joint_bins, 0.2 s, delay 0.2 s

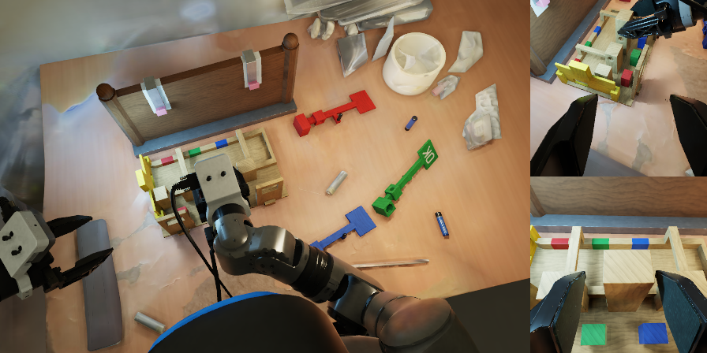R joints -30 -1 30 -14 42 42 -63, 329 -29 77, 85 -6 -52, -7 -100 0, 49. L joints -34 80 -18 1 -49 17 -64, 280 153 157, 22 -82 -53, -96 -27 1, 52. Camera 90 -14 687, 32 -14 -94, -40 -92 0

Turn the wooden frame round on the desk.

128 128 128 128 128 128 128 142 128 128 128 128 128 128 128 162
